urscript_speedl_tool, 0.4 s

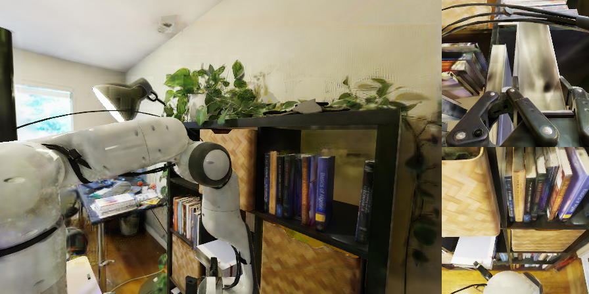R -24 570 734, -6 7 100, 4 -100 7, 53. Camera 653, 0 7 100, 100 -2 0

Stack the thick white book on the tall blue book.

speedl(in_tool([0.000, -0.052, 0.002, 0.01, 0.00, 0.01]), a=5)
rq_move(217)
